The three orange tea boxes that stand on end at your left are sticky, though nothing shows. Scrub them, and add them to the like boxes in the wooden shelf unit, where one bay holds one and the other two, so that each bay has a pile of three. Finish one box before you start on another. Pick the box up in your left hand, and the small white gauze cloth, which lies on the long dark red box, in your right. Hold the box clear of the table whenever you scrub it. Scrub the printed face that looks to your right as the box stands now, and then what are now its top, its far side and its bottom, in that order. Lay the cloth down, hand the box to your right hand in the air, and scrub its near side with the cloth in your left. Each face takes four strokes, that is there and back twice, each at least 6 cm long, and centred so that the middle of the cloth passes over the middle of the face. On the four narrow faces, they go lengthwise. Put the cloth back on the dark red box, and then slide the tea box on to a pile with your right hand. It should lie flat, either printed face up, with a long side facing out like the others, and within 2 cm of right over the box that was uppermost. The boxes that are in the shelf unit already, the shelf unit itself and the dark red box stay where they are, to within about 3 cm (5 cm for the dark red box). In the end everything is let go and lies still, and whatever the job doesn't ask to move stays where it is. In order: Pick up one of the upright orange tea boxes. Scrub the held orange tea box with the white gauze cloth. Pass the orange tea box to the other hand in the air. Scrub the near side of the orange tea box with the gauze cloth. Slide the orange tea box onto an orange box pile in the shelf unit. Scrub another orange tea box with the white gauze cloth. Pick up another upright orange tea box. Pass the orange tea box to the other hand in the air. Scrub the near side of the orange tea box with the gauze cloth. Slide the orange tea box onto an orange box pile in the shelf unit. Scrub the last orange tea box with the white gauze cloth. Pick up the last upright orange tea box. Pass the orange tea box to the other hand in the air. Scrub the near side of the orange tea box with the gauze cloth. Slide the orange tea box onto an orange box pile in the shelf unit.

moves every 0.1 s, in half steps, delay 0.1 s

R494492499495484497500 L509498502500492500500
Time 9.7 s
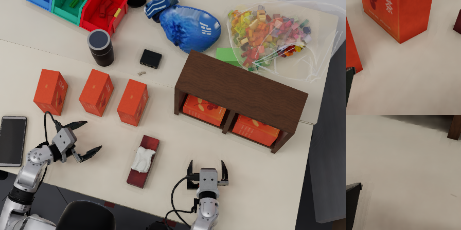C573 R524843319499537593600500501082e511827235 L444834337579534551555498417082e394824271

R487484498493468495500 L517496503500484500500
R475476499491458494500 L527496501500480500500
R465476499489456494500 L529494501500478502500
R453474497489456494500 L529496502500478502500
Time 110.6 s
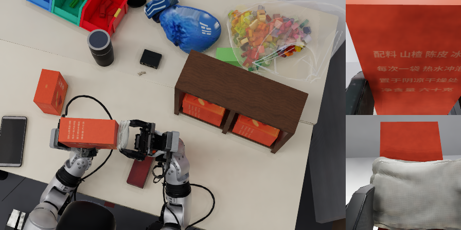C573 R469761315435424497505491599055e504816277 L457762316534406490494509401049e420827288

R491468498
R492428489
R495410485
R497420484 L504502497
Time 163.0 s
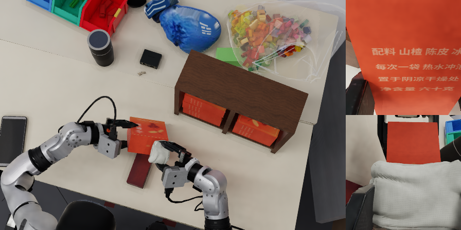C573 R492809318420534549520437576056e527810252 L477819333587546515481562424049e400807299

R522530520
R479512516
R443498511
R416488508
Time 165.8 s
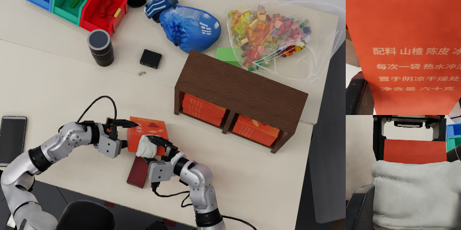C573 R485810321420534549518435574056e525812256 L477820333587546516481562424049e400807300

R578520493
R558502483
R533484473
R504454460495496507490 L492490489495504493490
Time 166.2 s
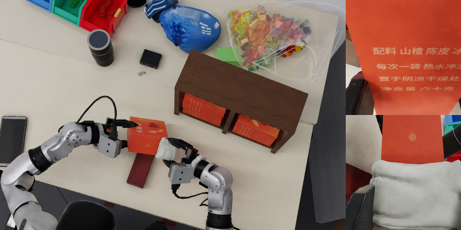C573 R496811319421536550519437575056e527810253 L477819332588546515480562424049e399807299

R487432456495490515490 L480480483487506486490
R481430457493490518490 L477476478484508483490
R476430460492488520490 L477468474483510477490
R472428461490486522490 L474466470483510475490
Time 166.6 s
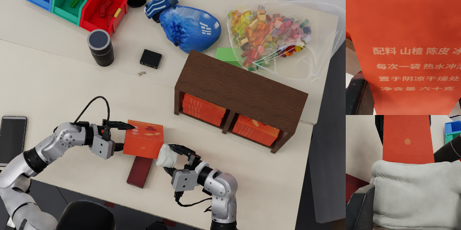C573 R494801312417532545520441578056e530806250 L474815329592538508483558420049e397807297

R473440469492488520490 L477470476486508478490
R470440469490488520490 L476464472483510477490
R463436468488486523490 L473460465480514473490
R457432470487484527490 L466456460475514468490
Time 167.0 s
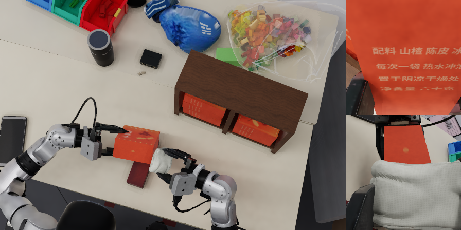C573 R489790307411525538521447583056e531803250 L470809324597524499486552416049e393809293

R456436472487484527490 L466452460477514466490
R457446478485484527490 L466452460477516466490
R458454482485484525490 L466452460477516466490
R458464484483484526490 L466454460475516466490
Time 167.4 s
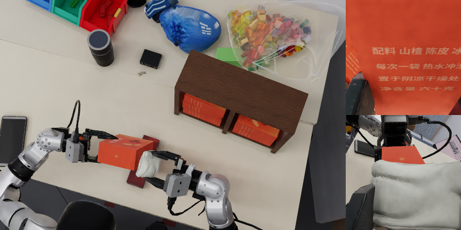C573 R482779303405513529520456587056e531800253 L464801317599502488488543410049e390810288

R460472485483484526490 L468458463475516468490
R474484491487488519490 L479472476482510479490
R478488492489490516490 L482478479484510481490
R480492494491492514490 L484484479484510483490
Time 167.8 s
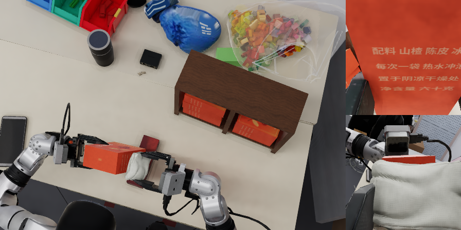C573 R477775301402504522519464591056e530801256 L460794312597485482489535407049e389812284

R478492492491490514490 L484484481482510483490
R483494495492492512490 L487490484486508489490
R485496497494492509490 L489492488487506488490
R487496496494492509490 L491494487487506488490
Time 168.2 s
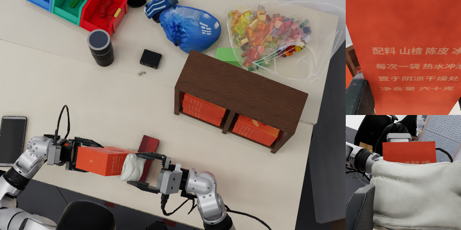C573 R474774300402498518517468593056e530802258 L457791309595474480488530406049e388813282

R487496494492492510490 L491494487487508488490
R487498494492492512490 L491496487486508491490
R485498495492492512490 L491496487486508491490
R487500496494494509490 L492500491488506492490
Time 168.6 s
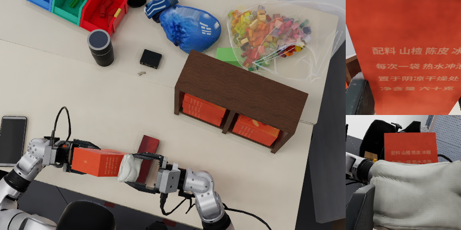C573 R472773299401493514515472595056e529803259 L456788307591466478487526404049e389814281

R494502499495496505490 L497504494491504496490
R496502499 L499506496494502499490
L500508498494502503490
L500508498
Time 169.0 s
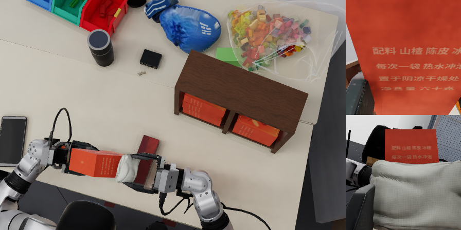C573 R471772299401492513515473595056e529803259 L455787307590463477486526404049e389815281

L500510500494502503490
L502510500
L502508500
L502506502
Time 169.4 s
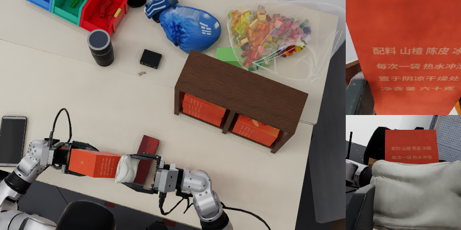C573 R471773299401491512514474595056e528804259 L455788306590463477486525404049e389815280

L500504502
hold
hold
hold
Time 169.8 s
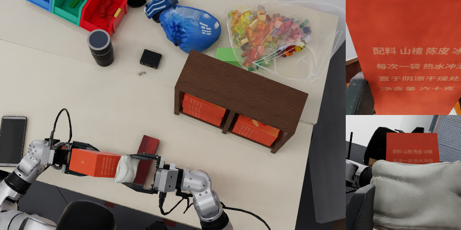C573 R471773299401491512514474595056e528804259 L455789307590464477485523404049e388815280

hold
R512526508
R523554514500500502490
R526562517
R511548514
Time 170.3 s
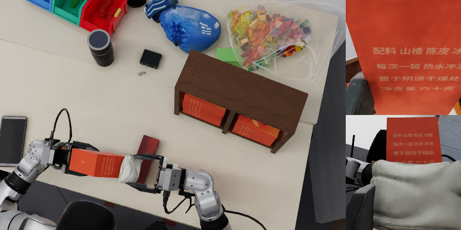C573 R474780300401488512515477596056e527807257 L455789307590464477485523404049e388815280

R498534509
R472498501
R455468497
R458466494
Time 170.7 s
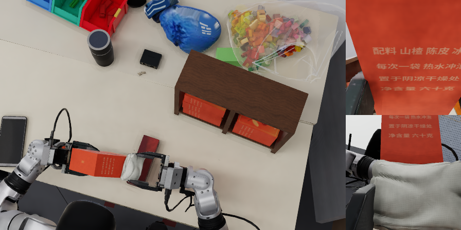C573 R471780302402489514516474595055e526809258 L455789307591464478485523404049e388815280

R455464488
R449458490
R443450489
R441452489
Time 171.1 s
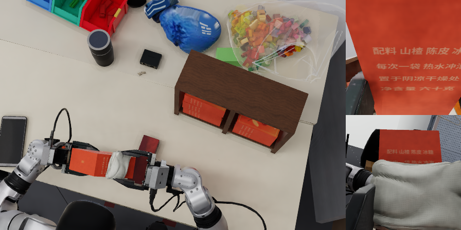C573 R463772301401489513516473595055e525805265 L455789307591464477485523404049e388815280

R441450489
R458468492
R498514498
R536548505
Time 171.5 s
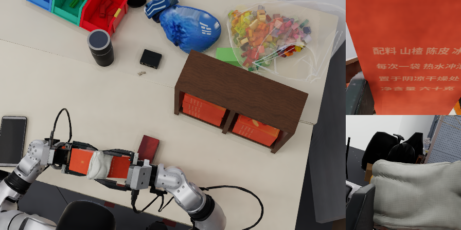C573 R456765299401488512515474595055e524801270 L455789307590464477485523404049e388815280

R534544506
R538546509
R545552510
R553560512
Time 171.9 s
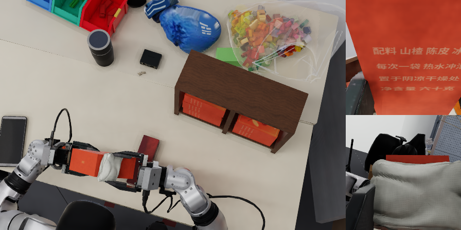C573 R463773299401488510513475596055e525806264 L455789307591464478485523404049e388815280

R553562512
R555562512
R541546510
R499502504
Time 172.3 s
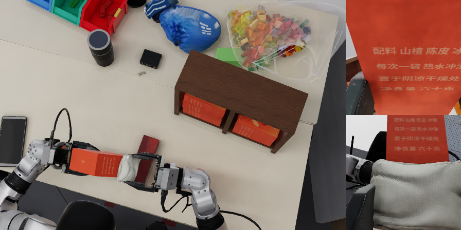C573 R473782301401488511514475596055e526810258 L455789307591464478485523404049e388815280

R463466497
R462466495
R455464488
R449458492
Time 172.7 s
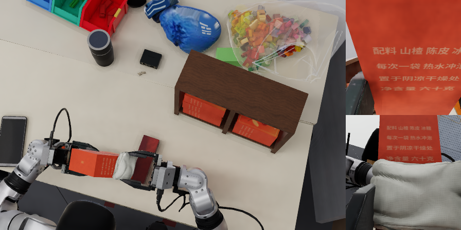C573 R468777302402489514516474595055e525807262 L455789307590464477485524404049e388815280

R441450489
R440452487
R441452489
R457470490
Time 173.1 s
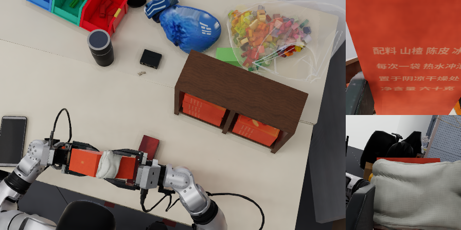C573 R458767300402489513516472595055e524803268 L455788306590464477485524404049e388815280

R497512496
R533546504
R534544506
R538546509
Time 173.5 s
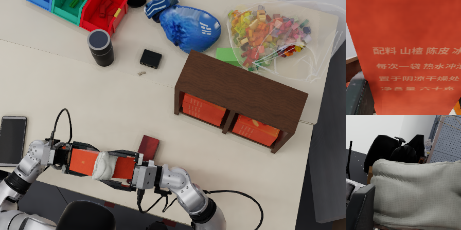C573 R460770299401488511514475596055e524804267 L455789307590464477485523404049e388815280

R545552510
R553560512
R553562512
R555562512
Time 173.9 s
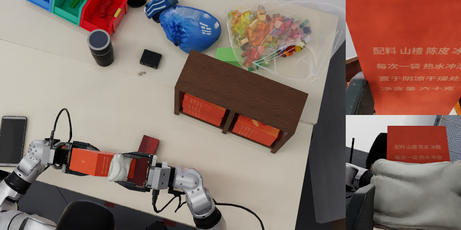C573 R468778300401487511514475596055e525809261 L455789307591464478486523404049e388815280

R540546508
R533514502
R529488494
R540454498500496512490 L503482506495500485490
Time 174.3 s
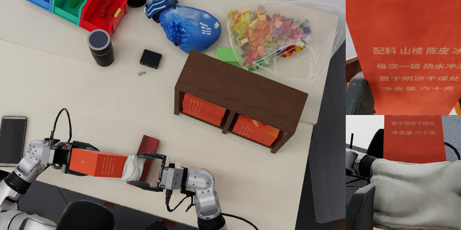C573 R475783301401490513515475596055e525811258 L455789307590464477485523404049e389816281

R544426504499490529490 L503464514492502469490
R535416513497486539490 L504450520488502458490
R526420519496486542490 L504452522486502458490
R511432524496486542490 L504452522484502458490
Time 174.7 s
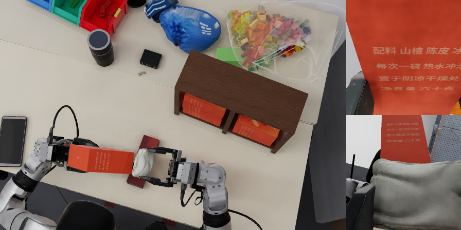C573 R481770303405471507513479597055e525808262 L456780309580444478489522403049e395819283

R503440528496488540490 L505452524484504458490
R492454530495486538490 L507452523484504458490
R484460532495486538490 L507454523486504460490
R479472529497488535490 L508460519487504464490
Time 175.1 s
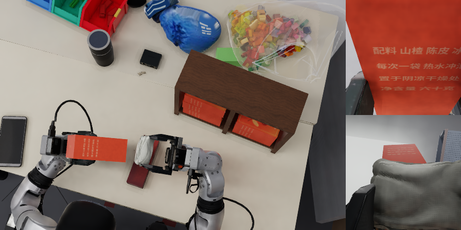C573 R480761309415448501510486599055e520809269 L456770312561423482493517402049e404823286

R478478521498490529490 L507470515488504470490
R480484514500492522490 L508478511489502476490
R485488507503494514490 L507488507493502485490
R484490503502494512490 L509490504496502489490
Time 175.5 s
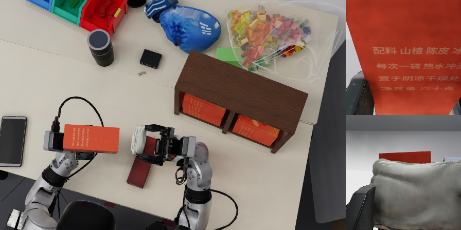C573 R478758313424435499508490599055e513812274 L456765315546413486495513401049e411825288

R482492501502494510490 L511492504496504489490
R478492502502494512490 L511490504495504487490
R480492504504494511490 L511492502495504487490
R478492504505494513490 L511490502495504487490
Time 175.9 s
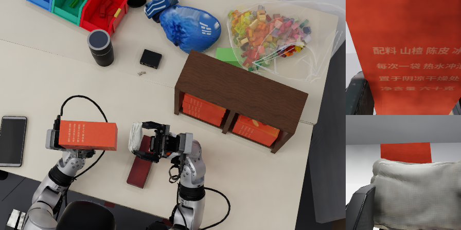C573 R476758314429429499506492599055e510813275 L455763316539409488495511401049e415826289

R482494501503496507490 L510494500496504491490
R485494497 L512498498
R489496494 L511502496
R488496492 L513502495
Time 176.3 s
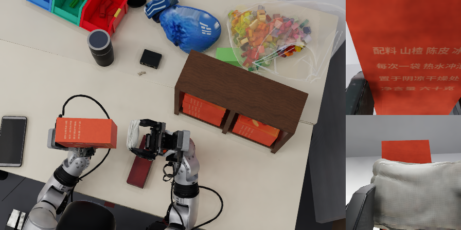C573 R475758315434425498505493600055e508814276 L455761317533406490496509401049e418826289

R488496492506498497490 L513502495
R488496492506498497490 L513502495
R491496494 L511502496
R493496495 L507502497
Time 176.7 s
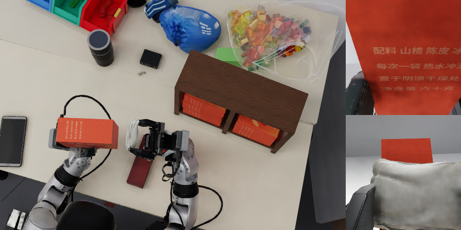C573 R474757315434425497505492600055e507814276 L456762316533406490495509401049e418826289

R497498496 L504502497
hold
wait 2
R486526501
R472552503498502502490
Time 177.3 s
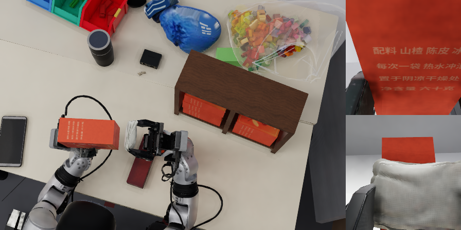C573 R474758315433425496504491599055e507815276 L457762316534406489494509401049e418826289

R474550503
R476532503
R476518501
R484482499
